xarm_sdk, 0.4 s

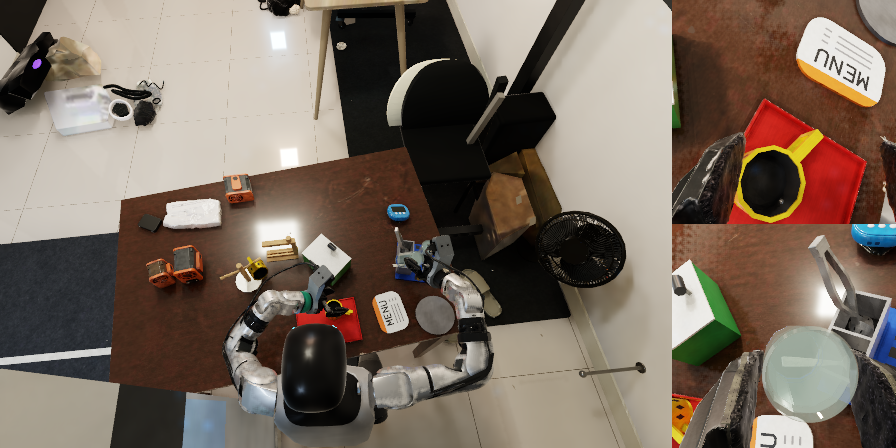R 336 -256 183, 72 44 -54, 24 -88 -40, 44. L 245 -32 102, 16 -79 -59, -83 -43 36, 77. Camera -32 -31 1135, 46 0 -89, -3 -100 -1
right.set_servo_cartesian([336.1, -256.3, 182.5, -143.4, -47.8, -13.8])
right.set_gripper_position(481)
left.set_servo_cartesian([245.3, -32.2, 102.3, 148.6, -46.1, -38.6])
left.set_gripper_position(834)

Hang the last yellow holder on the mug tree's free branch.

right.set_servo_cartesian([345.6, -292.2, 165.5, -164.0, -39.8, -5.6])
right.set_gripper_position(329)
left.set_servo_cartesian([230.3, -4.2, 76.8, 171.1, -43.8, -54.5])
left.set_gripper_position(846)
